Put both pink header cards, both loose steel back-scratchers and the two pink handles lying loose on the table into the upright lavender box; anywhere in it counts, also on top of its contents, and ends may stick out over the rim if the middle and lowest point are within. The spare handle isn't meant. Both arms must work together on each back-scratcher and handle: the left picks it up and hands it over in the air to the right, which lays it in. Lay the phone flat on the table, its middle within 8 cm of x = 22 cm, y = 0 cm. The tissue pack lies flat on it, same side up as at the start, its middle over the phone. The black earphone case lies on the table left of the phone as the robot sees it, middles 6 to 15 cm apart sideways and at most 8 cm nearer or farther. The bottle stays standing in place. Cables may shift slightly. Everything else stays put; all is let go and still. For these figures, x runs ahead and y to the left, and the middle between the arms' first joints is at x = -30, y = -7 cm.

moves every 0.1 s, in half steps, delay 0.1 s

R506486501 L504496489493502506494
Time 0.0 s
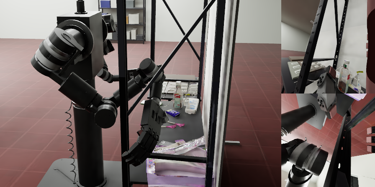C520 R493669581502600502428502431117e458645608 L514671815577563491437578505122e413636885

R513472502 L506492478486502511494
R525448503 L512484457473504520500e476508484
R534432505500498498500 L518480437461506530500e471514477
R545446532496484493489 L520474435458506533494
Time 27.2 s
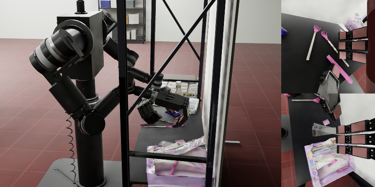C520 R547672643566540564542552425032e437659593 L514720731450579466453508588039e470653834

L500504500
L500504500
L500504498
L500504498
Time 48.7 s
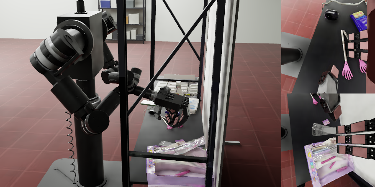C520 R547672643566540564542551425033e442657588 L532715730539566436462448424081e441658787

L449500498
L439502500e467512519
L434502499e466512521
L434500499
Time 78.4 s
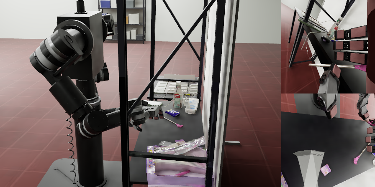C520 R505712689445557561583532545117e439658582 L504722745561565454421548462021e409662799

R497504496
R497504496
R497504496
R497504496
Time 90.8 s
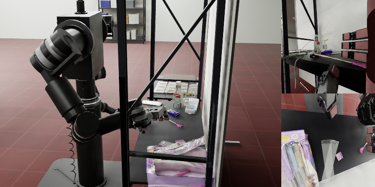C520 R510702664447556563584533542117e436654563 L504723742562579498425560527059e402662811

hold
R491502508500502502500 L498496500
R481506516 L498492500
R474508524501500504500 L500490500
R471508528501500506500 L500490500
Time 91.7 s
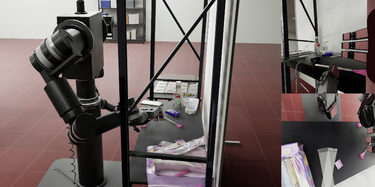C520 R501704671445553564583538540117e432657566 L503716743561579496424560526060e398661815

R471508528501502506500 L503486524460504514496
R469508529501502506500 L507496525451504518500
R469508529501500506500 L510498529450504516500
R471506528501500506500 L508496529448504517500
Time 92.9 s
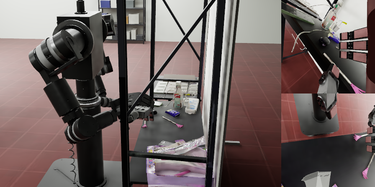C520 R486711691441547566580546540117e426661579 L506718756534559426408536487049e412662839

R497524525
R498522519
R500512508
Le492500491
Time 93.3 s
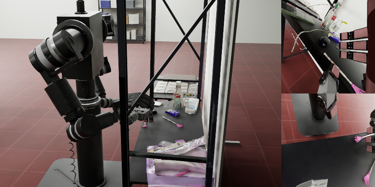C520 R486716696441546566580546540117e427662583 L506718756534559426408536486049e409662836

Le492500489
hold
hold
hold
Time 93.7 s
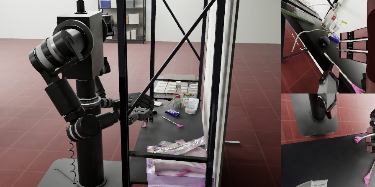C520 R486716696441546566580546540117e427662583 L506718756534559426408536486049e408662835

hold
hold
hold
hold
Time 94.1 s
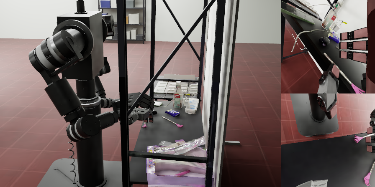C520 R486716696441546566580546540117e427662583 L506718756534559426408536486049e408662835

R500502500
R498504500
R498504500
R498504500
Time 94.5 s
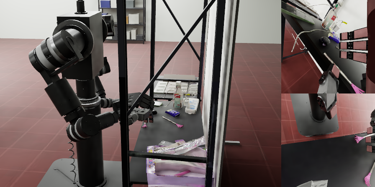C520 R486717696441546566580546540117e427662583 L506718756534559426408536486049e408662835

R498504500e490504510
R498506500e488504511
R498504500
R498504500
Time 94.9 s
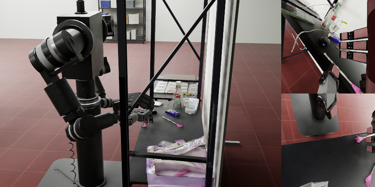C520 R485718696441546566580546540117e425663585 L506718756534559426408536486049e408662835

R498504500
R500504500
R500506500
R498506500
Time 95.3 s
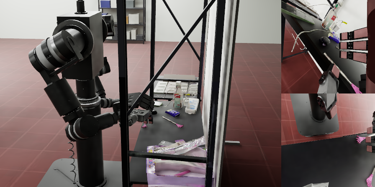C520 R485719696441546566580546540117e425663585 L506718756534559426408536486049e408662835

R498504500
R498504500
R498504500
R498506500
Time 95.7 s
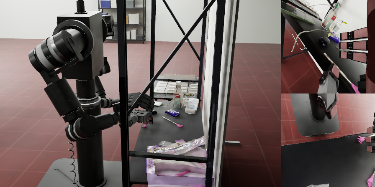C520 R485720696441546566580546540117e425663585 L506718756534559426408536486049e408662835

R498506500
hold
R500502500
R500504500
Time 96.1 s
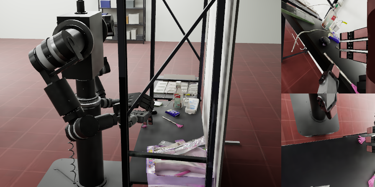C520 R485720696441546566580546540117e425663585 L506718756534559426408536486049e408662835

R500506500
R500506500
hold
R500502500
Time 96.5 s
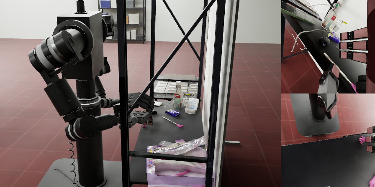C520 R485721696441546566580546540117e425663585 L506718756534559426408536486049e408662835

R500504500
R500506500
R500506500
hold
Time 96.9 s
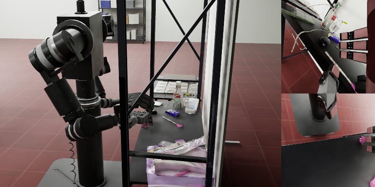C520 R485722696441546566580546540117e425663586 L506718756534559426408536486049e408662835

R500504500
R498504500
R500500500
R500500500
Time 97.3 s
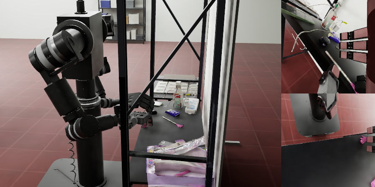C520 R485723696441546566580546540117e425663586 L506718756534559426408536486049e408662835

hold
hold
hold
hold
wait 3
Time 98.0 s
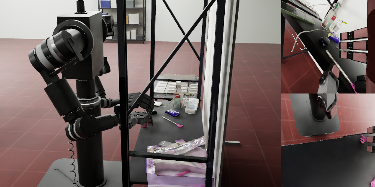C520 R485723696441546566580546540117e425663586 L506718756534559426408536486049e408662835

hold
hold
hold
hold
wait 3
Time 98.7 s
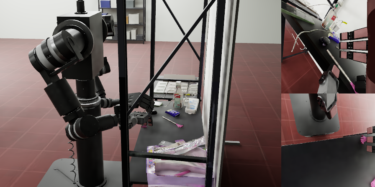C520 R485723696441546566580546540117e425663586 L506718756534559426408536486049e408662835

hold
hold
hold
hold
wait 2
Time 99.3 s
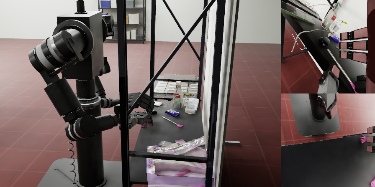C520 R485723696441546566580546540117e425663586 L506718756534559426408536486049e408662835

hold
hold
hold
hold
hold
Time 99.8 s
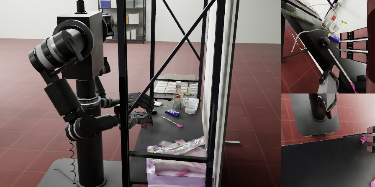C520 R485723696441546566580546540117e425663586 L506718756534559426408536486049e408662835

hold
hold
hold
hold
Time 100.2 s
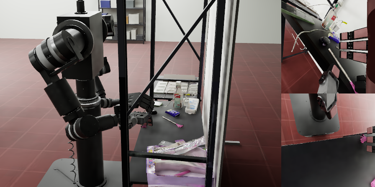C520 R485723696441546566580546540117e425663586 L506718756534559426408536486049e408662835

hold
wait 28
L511488502500502500500
L523474503500504502500
L535478503500520512496
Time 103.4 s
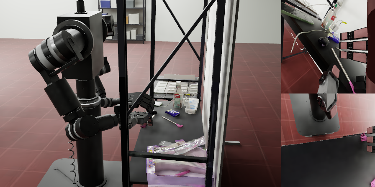C520 R485723696441546566580546540117e425663586 L508717756533559426407536487049e410662838

L544486503498536521500
L551488508498542521500
L553490508498544523500
L548500507500536518500
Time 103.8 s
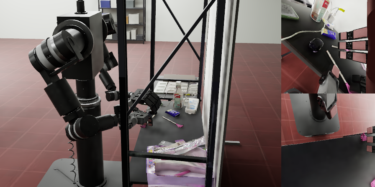C520 R485723696441546566580546540117e425663586 L516714756501559420403519513044e424659853

L542510506500528512500e585486516
L525524503501514506496e536502485
L515534503
L502532500
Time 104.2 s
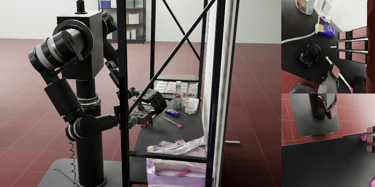C520 R485723696441546566580546540117e425663586 L522718757483559421405511528039e440656857

L500524498
L500512498
Le492506489
Le490504492
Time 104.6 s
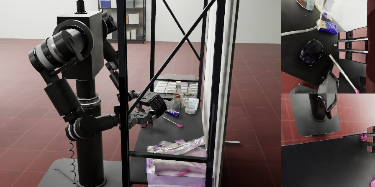C520 R485723696441546566580546540117e425663586 L522722756483559421405511528039e440658854

hold
hold
hold
hold
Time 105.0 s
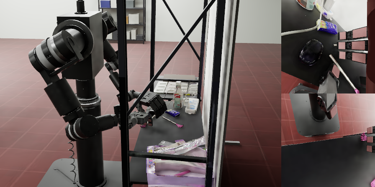C520 R485723696441546566580546540117e425663586 L522722756483559421405511528039e440658853

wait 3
L500502502498502502500
L502504502
L504504501499502504500
L500504500497504507500
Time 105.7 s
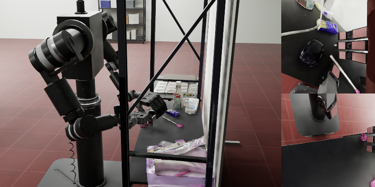C520 R485723696441546566580546540117e425663586 L523722756482558421405510529039e440658853

Le498504490
L500500500
hold
hold
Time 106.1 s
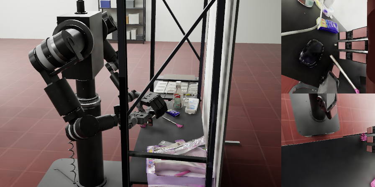C520 R485723696441546566580546540117e425663586 L523723757480557420405508530039e440659852

hold
hold
hold
hold
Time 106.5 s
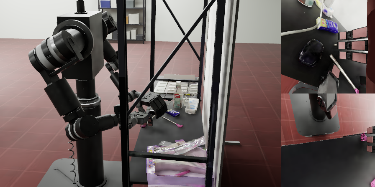C520 R485723696441546566580546540117e425663586 L523723756479557420405508530039e440659852

L500500500503498495500
L502500500506498491500
L500502500504498491494
L500502500505498493494
L498502500502498498492
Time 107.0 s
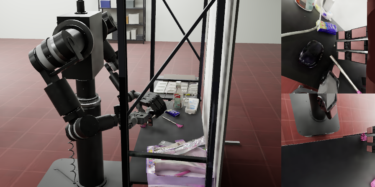C520 R485723696441546566580546540117e425663586 L523723757484561422405513529032e439659851

L498502502500500500490
L500504502498500502492
L500502502498500502489
L500502500500500502496
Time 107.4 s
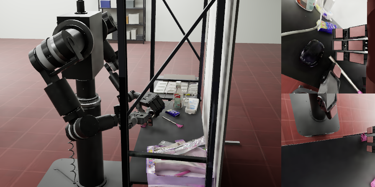C520 R485723696441546566580546540117e425663586 L523723757484560422405513529012e438659851

L500500500500500500495
L500498502500500500507
L500498502
hold
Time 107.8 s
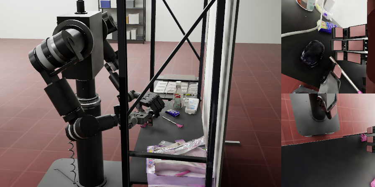C520 R485723696441546566580546540117e425663586 L523723757484560422405512529005e438659851

hold
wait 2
R500482500
R500464500
R513448481500504498496
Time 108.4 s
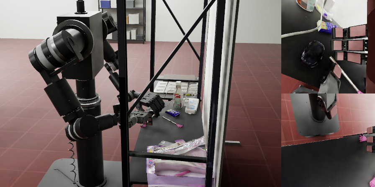C520 R484720696440546566579546540117e425663585 L523723757484560422405512529005e438659852

R525438464500510498500 L500498500
R538436445500514498492 L498494498
R544438434500516500491 L498488498
R534456446500514500500 L498476500
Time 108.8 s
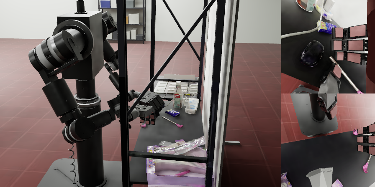C520 R490707687446546571582546533103e423662579 L523722757484560422405512529005e438659852

R523470465500510498500 L498468498
R511484484 L498470498
R503496495 L498474500e507488525
L500484500e509492516
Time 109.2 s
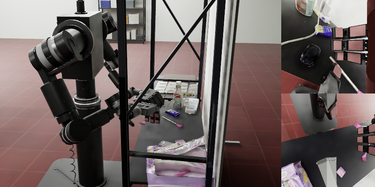C520 R494701681450546574584546528103e421662576 L522716757484560422405512529005e437657856

L500494500
hold
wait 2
R509492496504504499494 L506492491492496500500
R516482491510510498494 L513486483486492501500
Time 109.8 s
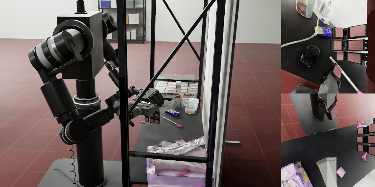C520 R495701681451546574584546528100e420662575 L522714757484559421405513528005e437657856

R533464481520522498493 L524472467470482504500
R546452474528530498492 L533458452458474504500
R549450472531534500494 L534454444454472505500
R549448472533538502492 L535452442453470508500
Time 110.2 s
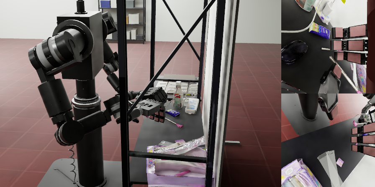C520 R503692677466533588590540519085e414662573 L528707749496538408402515510005e434661844

R550450474533538503493 L537454442451470512500
R548452476534538505492 L535456442452470514500
R549454478534538507494 L534458444453472518500
R549456480535538509492 L534458444453472520500
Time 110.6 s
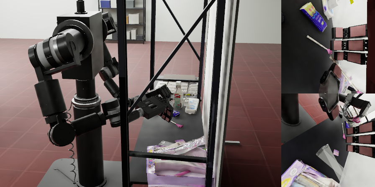C520 R515681671494508599592539502069e406663576 L537697737517504401402505483005e432665820

R551458481535538511494 L533460442456472523500e483490385
R550460486537538513491e472506573 L531462441456476527500
R551464488536540515494e485504568 L527464442457478531500
R551464488538538519492e499502557 L527464440458480535500
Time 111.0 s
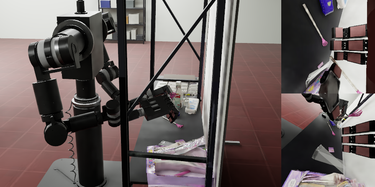C520 R526673667523485596587548487053e399664591 L544689725538477410408479467005e429663797

R555466489541538522494e513500556 L524466438458484537500
R556468493542538524492e525500554 L522466438459486539500
R562470492542540526496e539498551 L520466435462490542500
R565472491542542528493e553496549 L517466433462494542500e494462432
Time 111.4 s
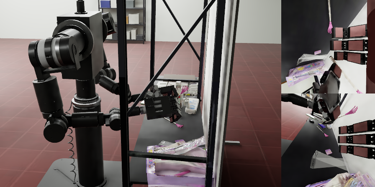C520 R535667666546470584577561480039e397663608 L549683712556467424424444468005e425656778

R571480490542544534500e566494546 L516466436462498542500e502462440
R576490491543544540500e580492545 L515464434464500542500
R577504497540542547500e596488540 L511474453473500530500
R575520507537538554500e607480546 L510478467483500518500
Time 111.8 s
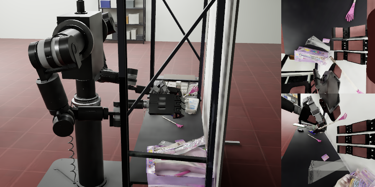C520 R546658663565460564566571477036e404660622 L552677699568469433446417484005e426649767

R566538544529528551500e605470554 L504492487493500507500e527508513
R555536579520516539500e595464556 L502494498
R537508594508504511500
R529512594
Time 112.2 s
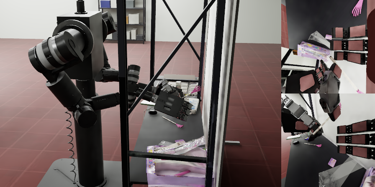C520 R558662672584470546542589481036e422655632 L552675696569469435451414489005e431650768

R525512585 Le527516525
R520510571e549478509 Le535520532
R515508552e544486495 L504498499
R512504538
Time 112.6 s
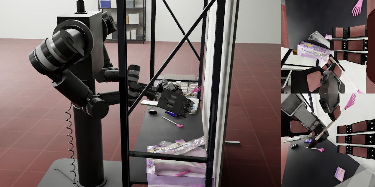C520 R562665688584471545541589481036e432650637 L553675696569469435450414489005e434652771

R506502519
R501498506e505500493 Le522510520
Re502502489 Le520508516
hold
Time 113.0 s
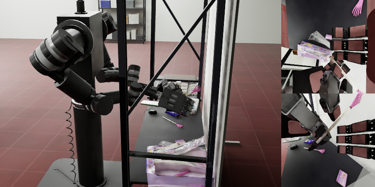C520 R564666692584471546542589481036e436648637 L553675696569469435451414489005e435652772

hold
hold
hold
hold
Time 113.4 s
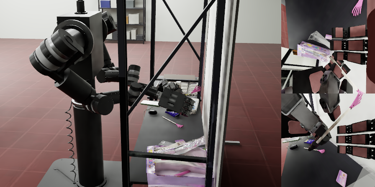C520 R564666692584471546542589481036e436648637 L553675696569469435451414489005e436653773

hold
hold
hold
R502502500500500500495
R502502498500500500495
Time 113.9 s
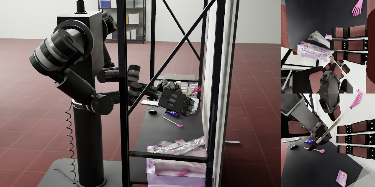C520 R564666692584471546542589481033e436648637 L553675696569469435451414489005e436653773

R502502498500500500494
R502502500500500500493
R500502500500500500493
R500500500500500500491e508502490
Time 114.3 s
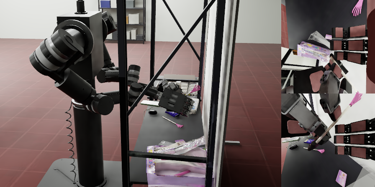C520 R564666691584471546542589481019e437648637 L553675696569469435451414489005e436653773

Re508502490
hold
hold
hold
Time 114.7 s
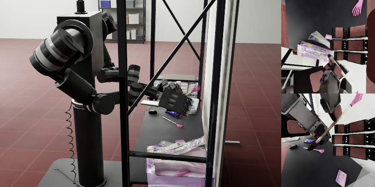C520 R564666691584471546542589480015e437648636 L553675696569469435451414489005e436653773

hold
hold
hold
hold
